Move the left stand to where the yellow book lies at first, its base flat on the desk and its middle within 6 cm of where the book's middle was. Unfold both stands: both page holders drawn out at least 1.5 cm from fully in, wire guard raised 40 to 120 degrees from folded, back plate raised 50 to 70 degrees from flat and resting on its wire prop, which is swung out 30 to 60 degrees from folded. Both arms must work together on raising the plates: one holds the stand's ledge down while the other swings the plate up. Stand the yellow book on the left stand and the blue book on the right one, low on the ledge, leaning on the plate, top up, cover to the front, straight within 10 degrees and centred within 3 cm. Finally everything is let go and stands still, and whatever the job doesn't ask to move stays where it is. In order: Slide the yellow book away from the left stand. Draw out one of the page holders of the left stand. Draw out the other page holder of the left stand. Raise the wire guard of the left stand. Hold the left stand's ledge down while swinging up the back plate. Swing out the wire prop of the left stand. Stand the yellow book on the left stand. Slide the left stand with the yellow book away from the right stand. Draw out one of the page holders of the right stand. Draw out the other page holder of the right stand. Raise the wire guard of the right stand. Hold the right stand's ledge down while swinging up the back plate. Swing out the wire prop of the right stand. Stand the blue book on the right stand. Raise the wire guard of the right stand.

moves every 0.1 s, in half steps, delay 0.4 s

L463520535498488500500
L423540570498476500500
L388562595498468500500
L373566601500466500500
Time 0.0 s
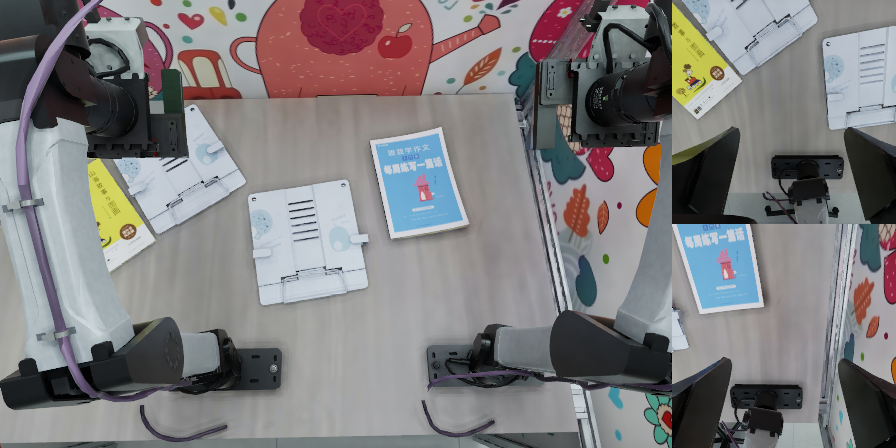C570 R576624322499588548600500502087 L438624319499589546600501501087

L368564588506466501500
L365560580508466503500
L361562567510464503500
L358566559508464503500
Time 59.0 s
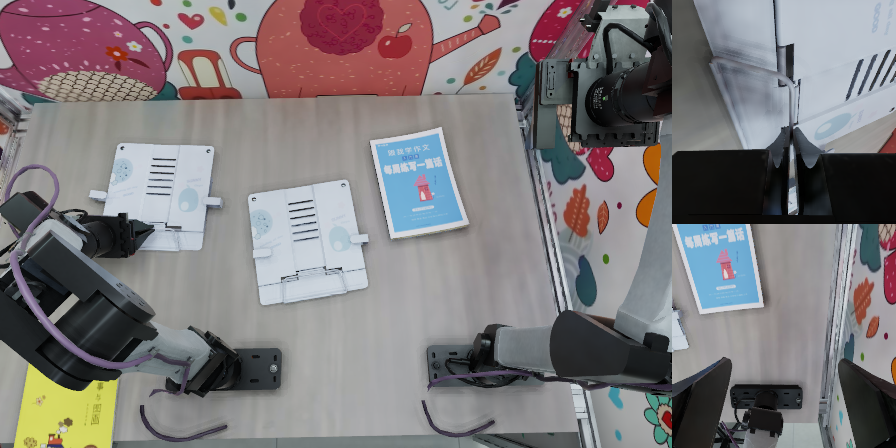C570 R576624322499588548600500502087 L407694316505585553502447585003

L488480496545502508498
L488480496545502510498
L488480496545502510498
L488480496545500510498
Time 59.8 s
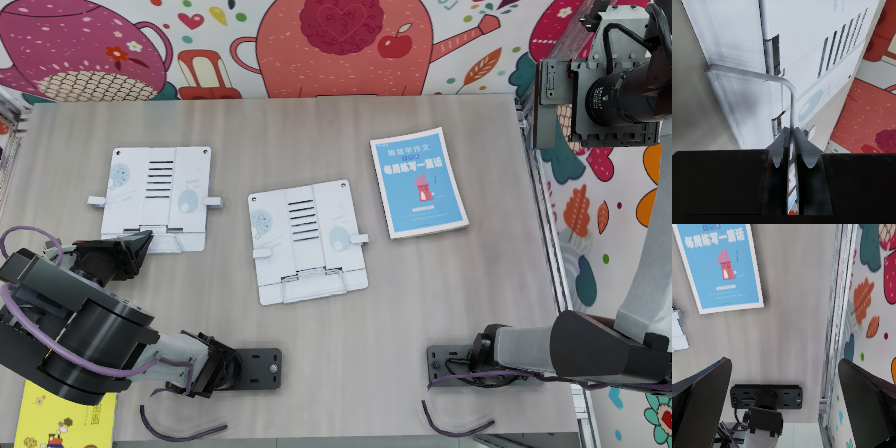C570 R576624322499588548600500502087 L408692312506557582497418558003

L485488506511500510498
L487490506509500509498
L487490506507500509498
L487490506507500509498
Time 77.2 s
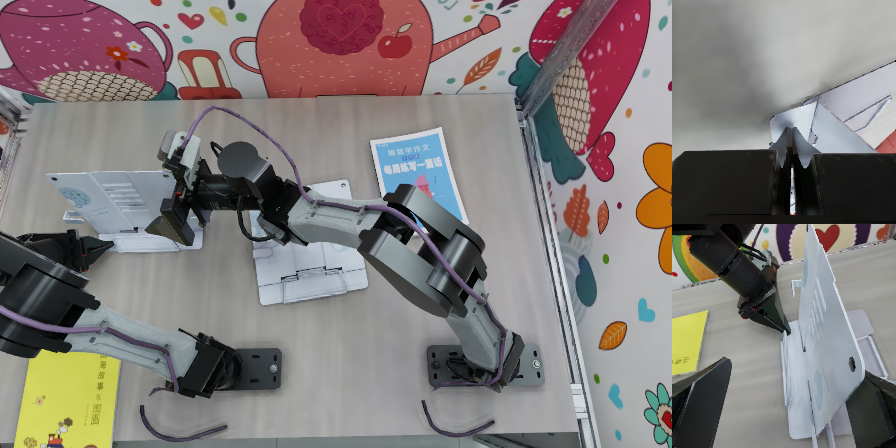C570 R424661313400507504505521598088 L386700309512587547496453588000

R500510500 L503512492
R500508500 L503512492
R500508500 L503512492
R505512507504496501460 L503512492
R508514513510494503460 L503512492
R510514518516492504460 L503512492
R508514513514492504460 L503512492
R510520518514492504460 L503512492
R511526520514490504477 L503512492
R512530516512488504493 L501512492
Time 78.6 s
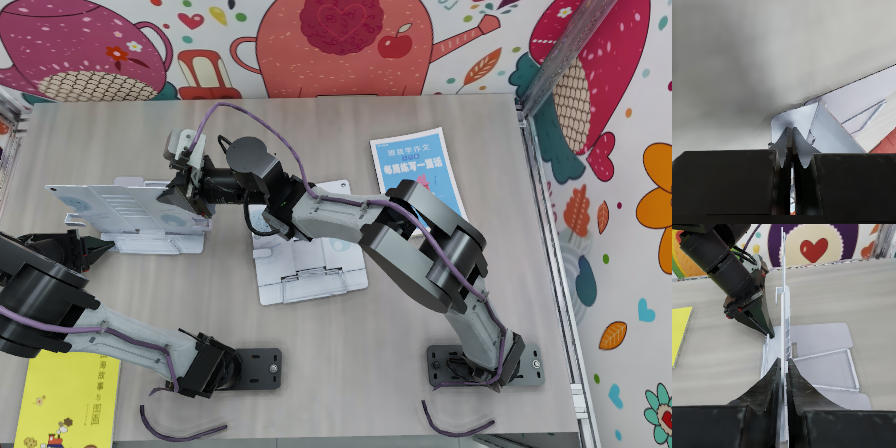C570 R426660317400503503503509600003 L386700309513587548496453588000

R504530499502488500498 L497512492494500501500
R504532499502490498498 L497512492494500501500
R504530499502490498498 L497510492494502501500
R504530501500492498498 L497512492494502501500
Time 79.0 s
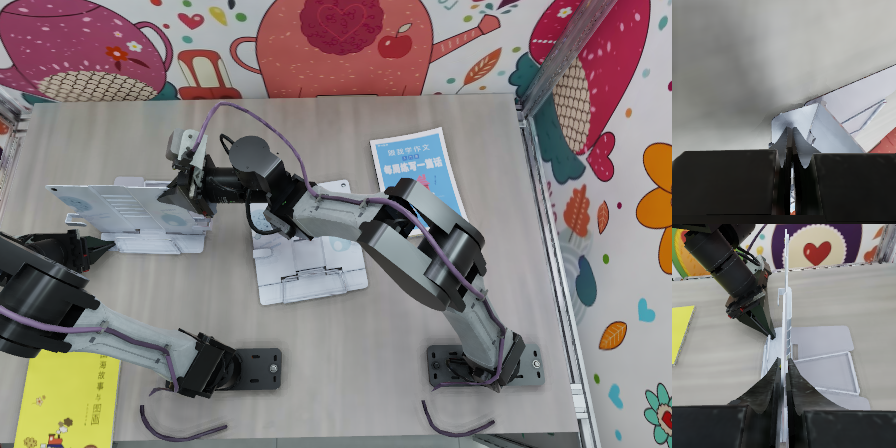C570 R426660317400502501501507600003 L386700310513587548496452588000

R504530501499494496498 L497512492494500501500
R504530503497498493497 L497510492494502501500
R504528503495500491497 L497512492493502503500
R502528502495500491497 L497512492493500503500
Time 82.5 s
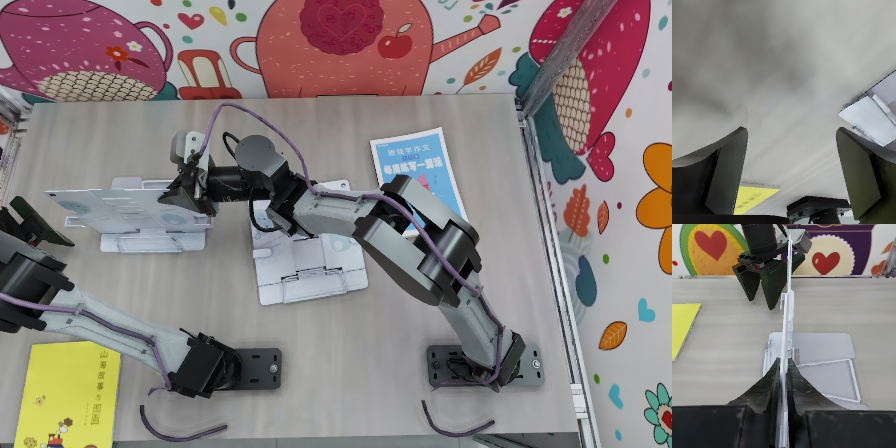C570 R426660317400498495494503600003 L364693300513598514575481563074

R502522502493504493497 L475458521481572520500
R502522502493504493497 L479460535484556524500
R502522502493504493497 L478462572490534531500
R502522502493504493497 L468464609495518538500
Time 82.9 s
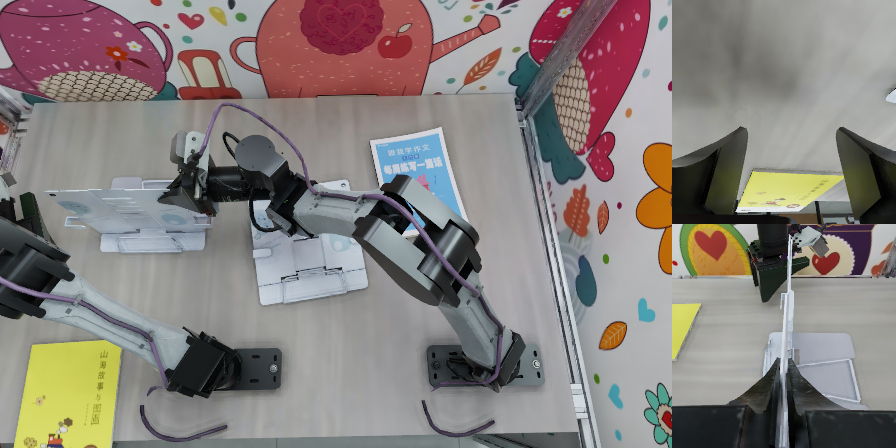C570 R426660317400498495494503600003 L356691301506600501596494527074

R502522502493504493497 L469466633500508544500
R502522502493504493497 L478468638504502545500
R502522502493504493497 L526466603503494521500
R502522502493504493497 L558464577506490499500
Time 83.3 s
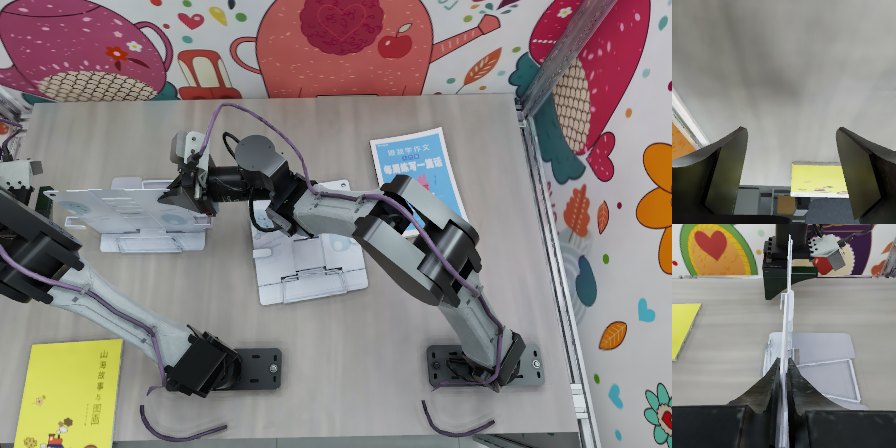C570 R426660317400498495494503600003 L354691310494599492600506503074

R502522502493504493497 L603464545505488478500
R502522502493504493497 L638466522501488462500
R502522502493504493497 L664470511502490460500
R502522502493504493497 L678468509503492464500
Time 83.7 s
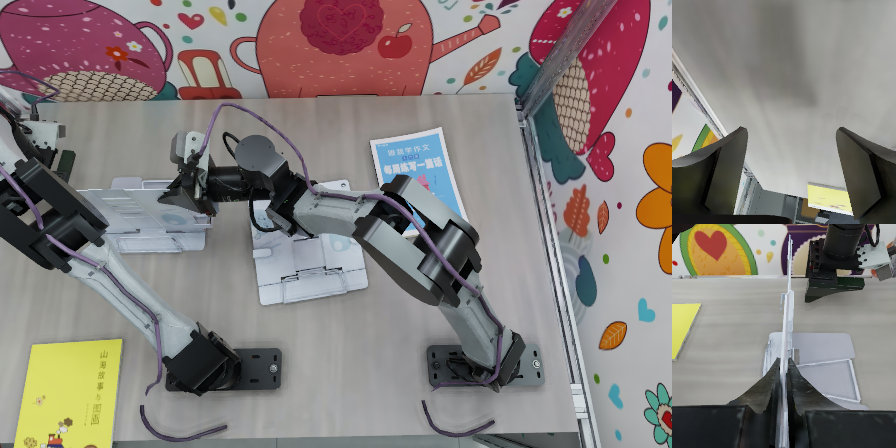C570 R426660317400498495494503600003 L355692331480598494598520497074

R502522502493504493497 L679454505507492477500
R502522502493504493497 L663434519519490493500
R502522502493504493497 L626434524526490502500
R502522502495504493498 L594444523528488504500
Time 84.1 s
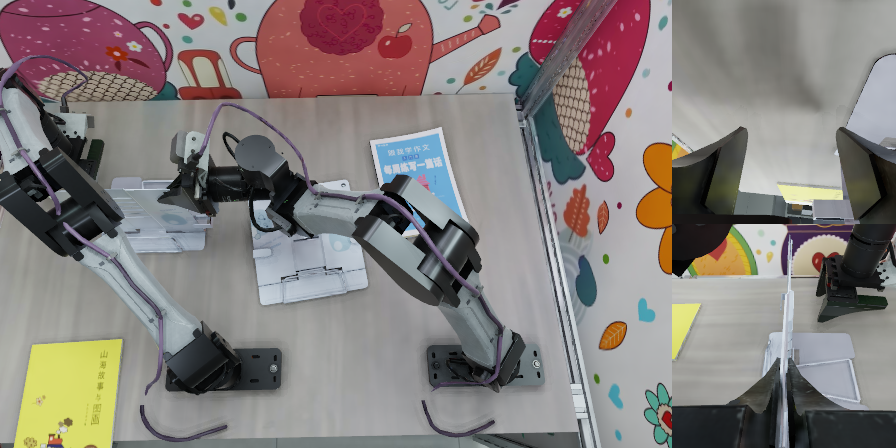C570 R426660317400498495494503600003 L372696332494599487600506499074

R502522502493504493497 L565460515524488503500
R502522502493504493497 L550470505522488501500
R502522502493504493498 L531464508520490501500
R502522502493504493497 L520454519520492501500
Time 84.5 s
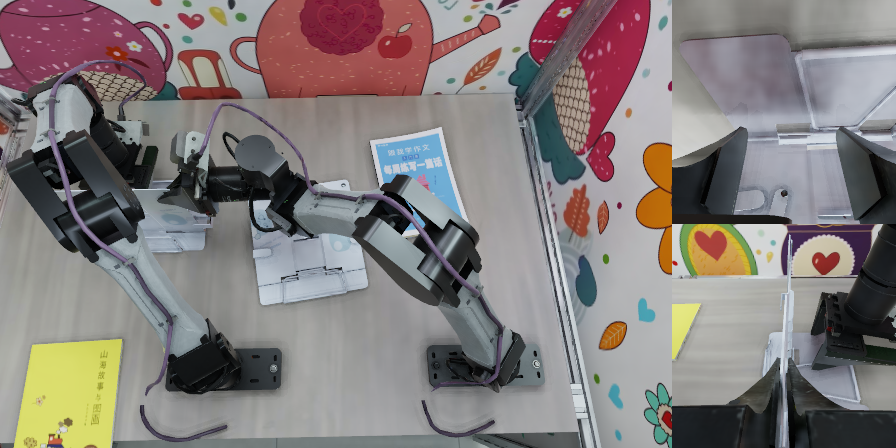C570 R426660317400498494494503600003 L400695330501599484600499497074

R502522502493504493497 L512446530522494501500
R502522502493504493497 L512446526520494501500
R502522502493504493497 L513444522518494499500
R502522502493504493497 L515444520516494498500
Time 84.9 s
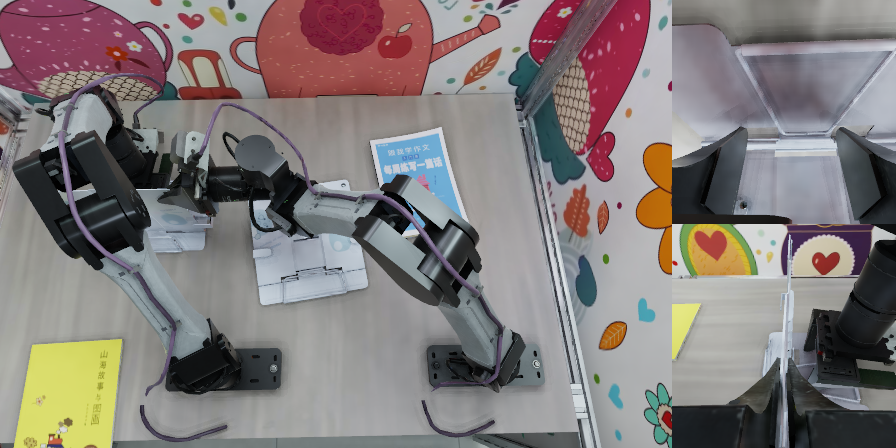C570 R426660317400498494494503600003 L404698327500599484600500500074

R502522502493504493498 L514450516514496498500
R502522502493504493498 L510462512510498499500
R502522502493504493497 L505476505
R502522502493504493497 L502488498
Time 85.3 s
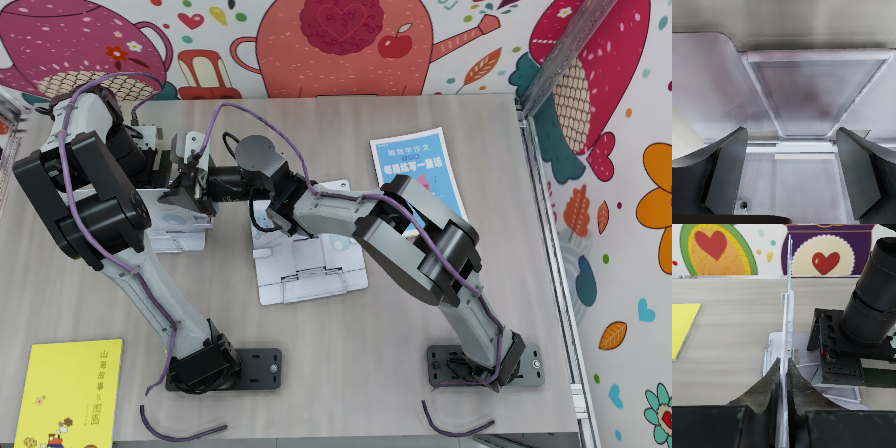C570 R426660317400498494494503600003 L404696329500599489600500502074

R502522502495504493497 L501496496
R502522502493504493497 L498498498
R502522502493504493497
R502522502493504493498
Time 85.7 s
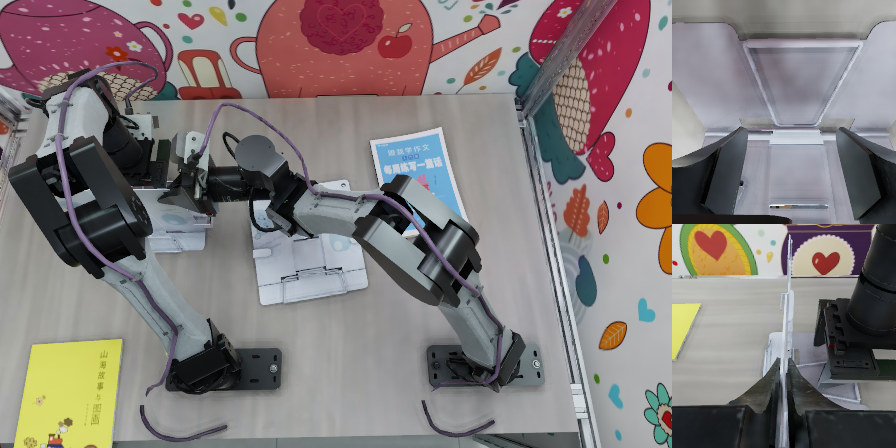C570 R426660317400498494494503600003 L405692330500600494600500502074

R502522502493504493497
R502522502493504493497
R502522502493504493497
R502522502493504493498 L501516490
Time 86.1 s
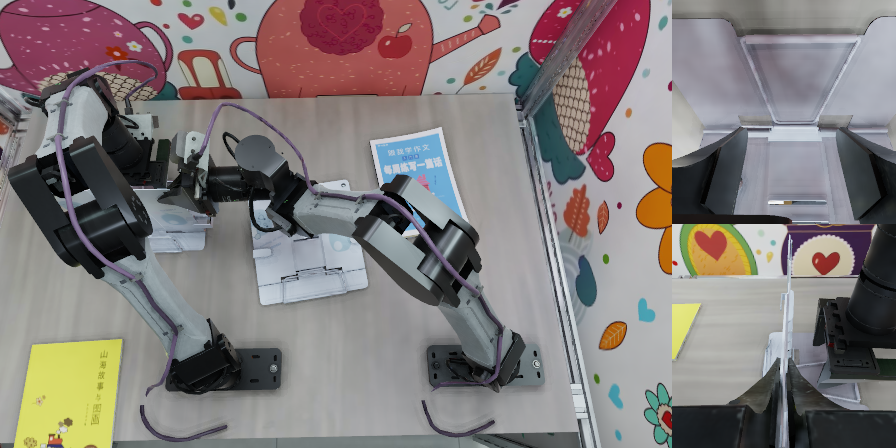C570 R426660317400498494494503600003 L406691330501600493600500503074

R502522502493504493497 L505526482502502500500
R502522502493504493497 L506536475
R502522502493504493498 L502530484
R502522502493504493498 L496526497508502503500
R502522502493504493498 L495526503510502503500
R502522502493504493497 L496524501508502503500
R502522502493504493497 L495524503506502503500
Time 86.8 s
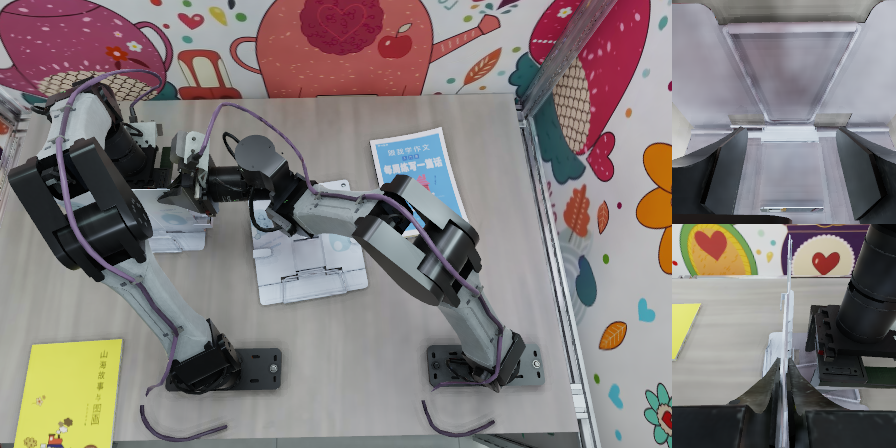C570 R426660317400498494494503600003 L408694326502600491600498503074

R502522502495504493498 L495522505506502503500
R502522502493504493497 L495526503
R502522502493504493497 L496528499
R502522502495504493498 L496530499
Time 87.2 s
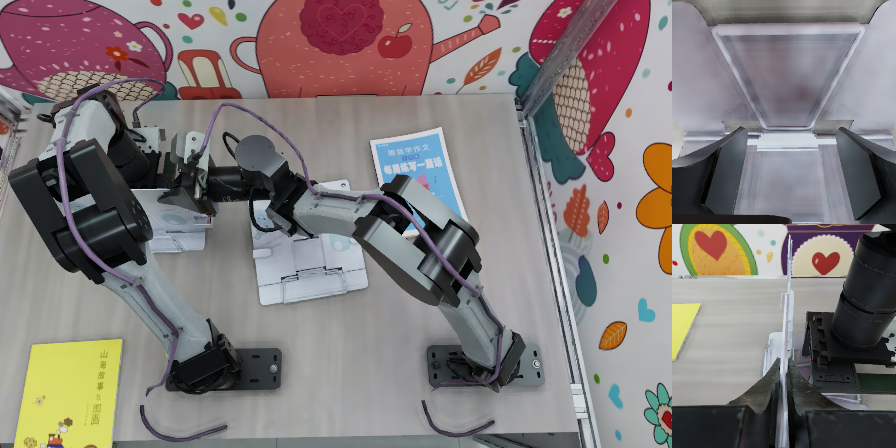C570 R426660317400498494494503600003 L408696326501600493600499503074

R502522502493504493497 L496532499
R502522502493504493498 L496530499
R502522502493504493497 L496526499
R502522502493504493498 L496526497
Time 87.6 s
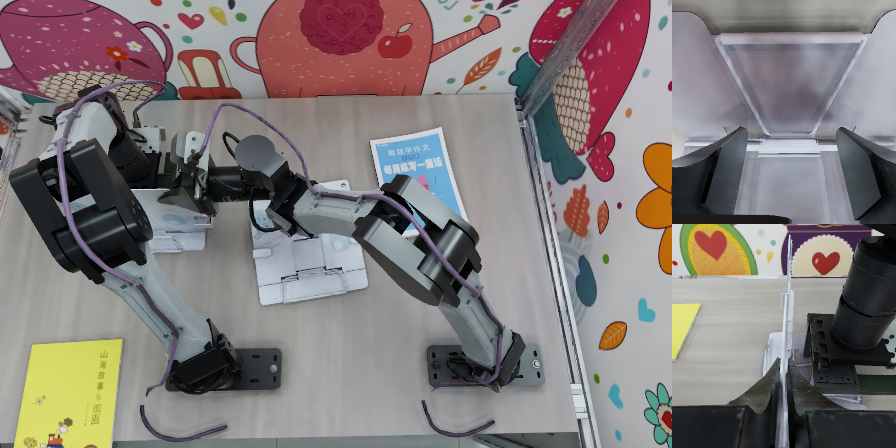C570 R426660317400498494494503600003 L407698326500600494600500503074

R502522502493504493497 L499526496
R502522502493504493498 L499524496
R502522502493504493498 L499524496
R502522502493504493498 L499520496
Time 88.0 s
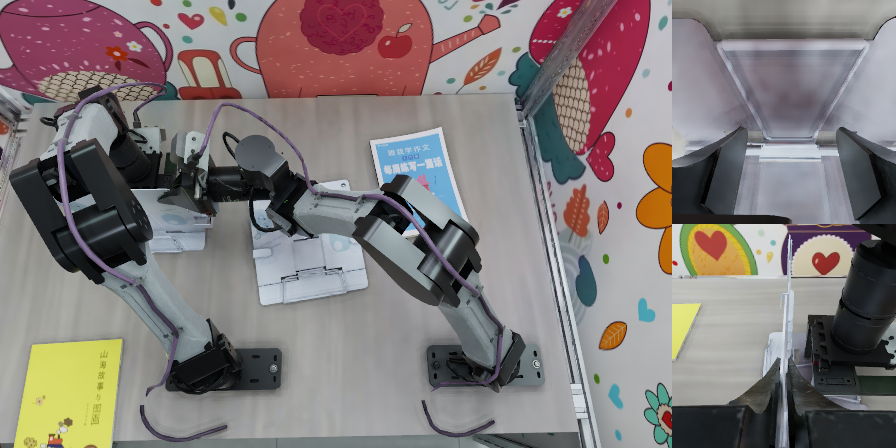C570 R426660317400498494494503600003 L407698327500600495600500503074

R502522502493504493497 L498516498
R502522502493504493498 L498512498
R502522502493504493498 L498508498
R502522502493504493498 L498508498
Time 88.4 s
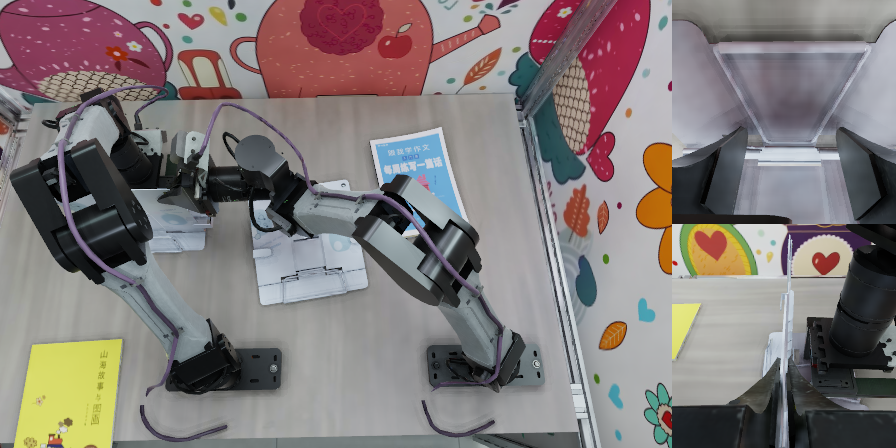C570 R426660317400498494494503600003 L407700327500600495600500503074

R502522502493504493498 L498508498
R502522502493504493497 L498508498
R502522502493504493498 L498508498
R502522502493504493497 L498508498
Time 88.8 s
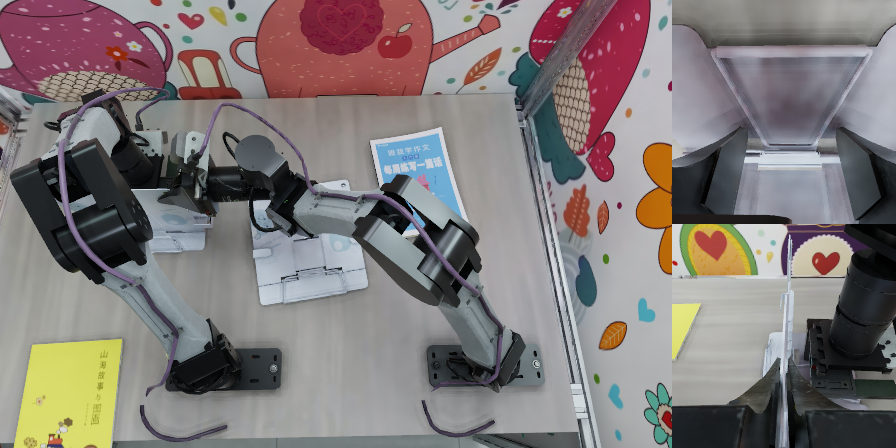C570 R426660317400498494494503600003 L407700327500600495600500502074

R502522502493504493498 L498508498
R502522502493504493497 L498508498
R502522502493504493498 L498508498
R502522502493504493498 L498508498
R502522502493504493498 L500506498498500500491
R502522502493504493498 L500506498498500500491
R502522502493504493498 L499506496498500500482
R502522502493504493498 L499506496498500500482
R502522502493504493497 L501506496498500500482
R502522502493504493498 L500502498498500500482
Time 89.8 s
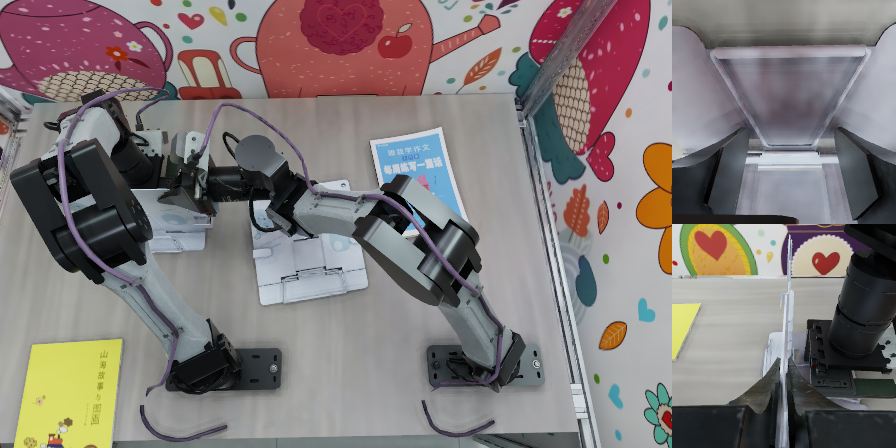C570 R426660317400498494494503600003 L407700327500600495600500501066

R502522502493504493498 L500502498498500500491
R502522502493504493498 L500502498498500500491
R502522502493504493498 L500504500500500500491
R502522502493504493498
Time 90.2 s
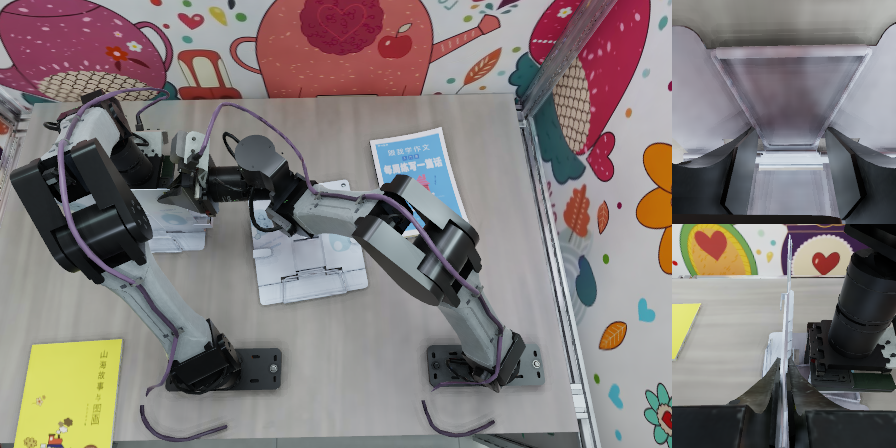C570 R426660317400498494494503600003 L407700327500600495600500501056

R502522502493504493498
R502522502493504493498
R502522502493504493497
R502522502493504493498
R502522502493504493498
R502522502493504493498
R502522502493504493498
R502522502493504493498
R502522502493504493498
R502522502493504493497
R502522502493504493498
R502522502493504493498 L500496498494500499490
R502522502493504493498 L500488498492500499490
R502522502493504493498 L500486500488500500490
R502522502493504493498 L500482500486500500490
R502522502493504493497 L500478502486498500490
R502522502493504493498 L502474502486498502490
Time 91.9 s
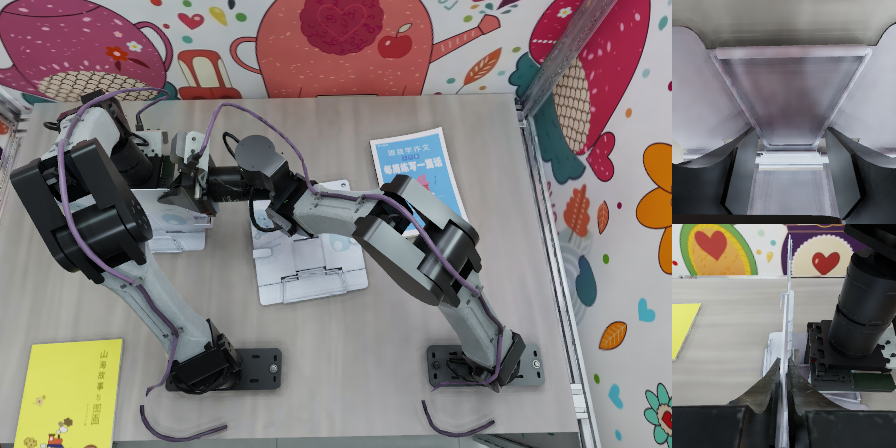C570 R426660317400498494494503600003 L407700327501600494600499501056

R502522502493504493498 L502474502492498503490
R502522502493504493498 L502476502495498503490
R502522502493504493498 L500476502
R502522502493504493498 L500476502
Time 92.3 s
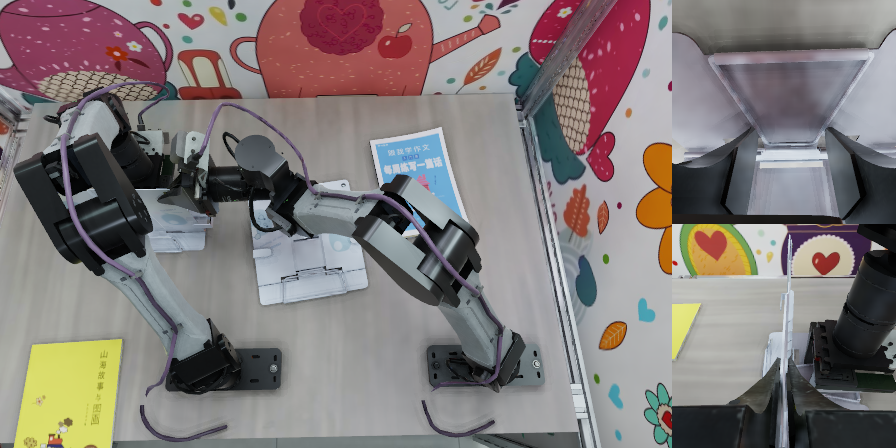C570 R426660317400498494494503600003 L407700327502599488600498501056

R502522502493504493497 L500476502
R502522502493504493497 L500476502
R502522502493504493498 L500476502
R502522502493504493498 L500478502
R502522502493504493498 L500480502
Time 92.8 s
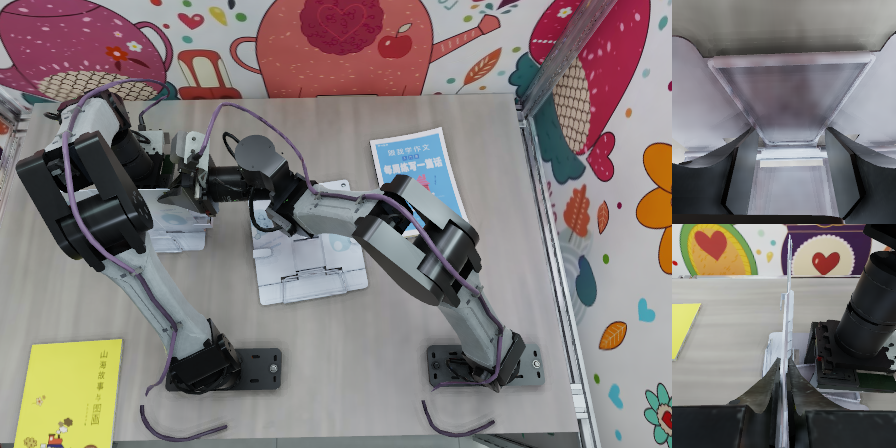C570 R426660317400498494494503600003 L407700327503599486600497501056

R501522504493504493498 L500484502
R501522504493504493498 L500488502
R501522504493506493498 L499488504
R501522504493506493498 L499490504
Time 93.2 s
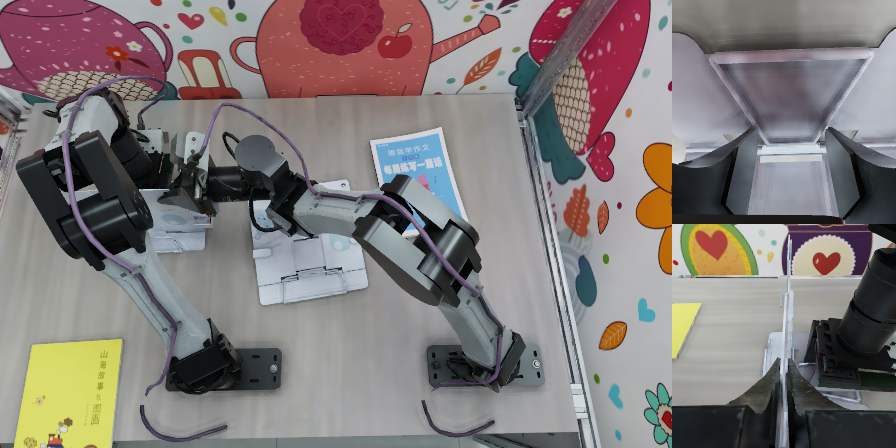C570 R426660316400498494494502600003 L407699326503599485600497502056

R501522504493506493498 L499490504
R501522504493506493498 L499492504
R501522504493506493498 L499492504
R501522504493506493498 L500494502
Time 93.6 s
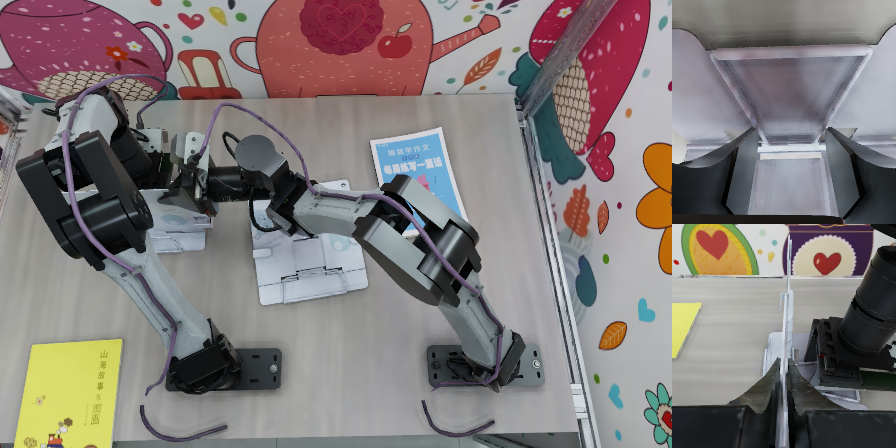C570 R426660316400498494494502600003 L407698326502599484600498503055

R501522504493506493498 L500494502
R501522504493506493498 L500494502
R501522504493506493498 L500494502
R501522504493506493498 L500496502
R501522504493506493498
R501522504493506493498
R501522504493506493498
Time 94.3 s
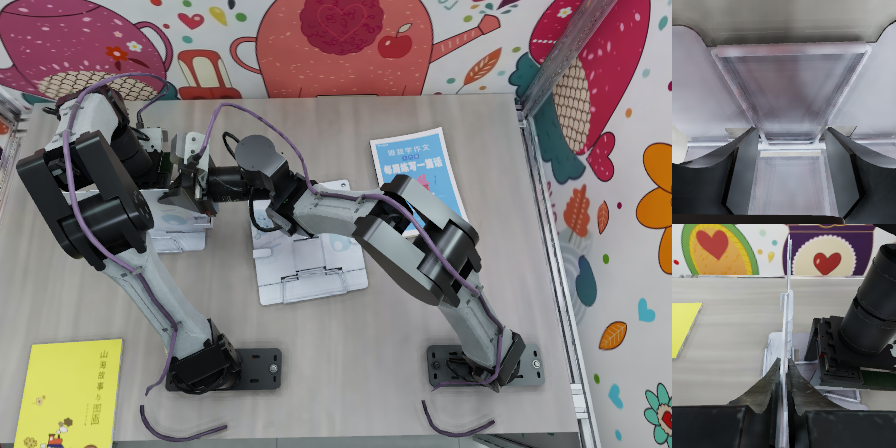C570 R426660316400498494494502600003 L407697326501599484600499502055

R501522504493506493498 L500504502
R501522504493506493498 L500504502
R501522504493506493498 L500504502
R501522504493506493498 L500504502
R501522504493506493498 L500504502
R501522504493506493498 L500504502
R501522504493506493498 L500504502500500500516
R501522504493506493498 L500504502500500500516
R501522504493506493498 L500504500500500500512
R501522504493506493498
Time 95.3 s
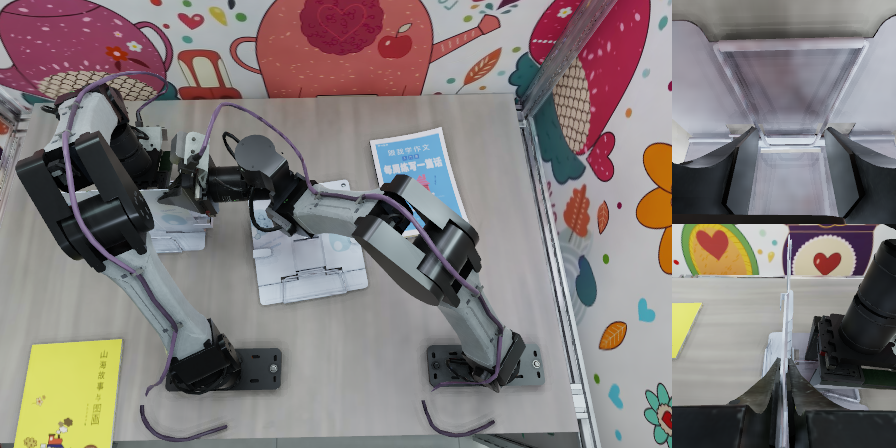C570 R426660316400498494494502600003 L407697326501599485600499502055

R501522504493506493498 L501502496
R501522504493506493498 L501502494
R501522504493506493498 L501502494
R501522504493506493498 L501502494
